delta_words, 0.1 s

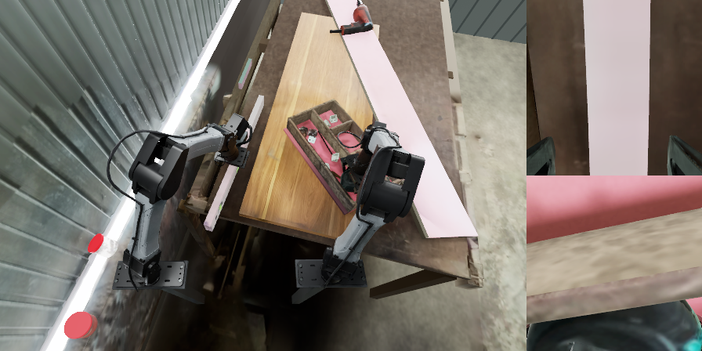R 328 849 454, -3 100 1, 30 2 -95, 84. L -88 884 553, 8 96 28, 96 0 -29, 68. Camera 922, 2 87 48, 100 -2 0

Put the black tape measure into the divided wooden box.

R down 3 near 3 tipnear 1 close 41 L down 2 near 2 tipaway 0 close 1
